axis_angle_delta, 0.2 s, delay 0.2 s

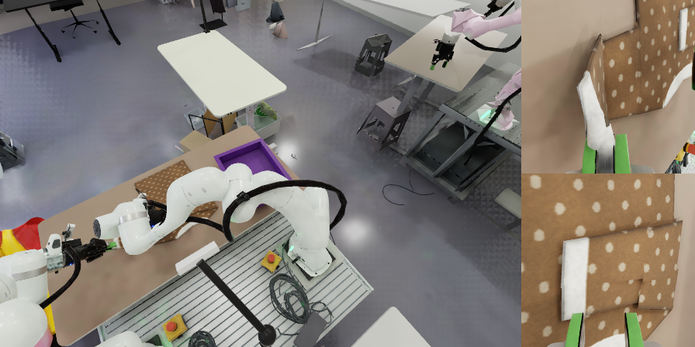R 418 31 58, 14 -70 -71, 0 -71 70, 30. L 419 313 77, 0 -79 -62, 0 -62 79, 12. Camera -212 -10 1081, 47 -33 -82, -57 -82 0

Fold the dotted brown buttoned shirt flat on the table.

right position: 0.8 -2.2 3.7; rotation: 0.99 0.11 0.01 7.4; gripper: 3.5
left gripper: 0.0
